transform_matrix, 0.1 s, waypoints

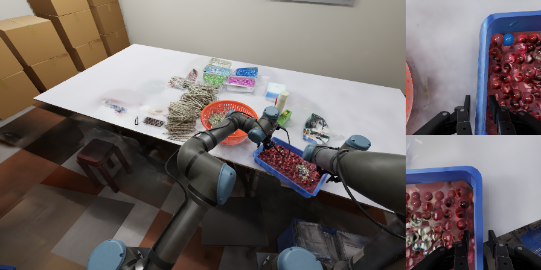R 426 -634 749, 6 -6 -100, -67 -74 1, 34. L 636 -341 745, 13 -12 -98, -67 -74 0, 34. Camera -109 -2 1603, 70 2 -72, 4 -100 0
right matrix: 0.739 -0.671 0.060 0.426 -0.668 -0.742 -0.063 -0.634 0.087 0.006 -0.996 0.749; gripper: 0.034
left matrix: 0.729 -0.672 0.129 0.636 -0.662 -0.741 -0.117 -0.341 0.174 0.000 -0.985 0.745; gripper: 0.034

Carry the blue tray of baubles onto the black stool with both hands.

right matrix: 0.734 -0.677 0.058 0.427 -0.674 -0.736 -0.060 -0.635 0.083 0.004 -0.997 0.745; gripper: 0.031
left matrix: 0.732 -0.670 0.126 0.636 -0.660 -0.743 -0.113 -0.341 0.169 -0.001 -0.986 0.740; gripper: 0.031
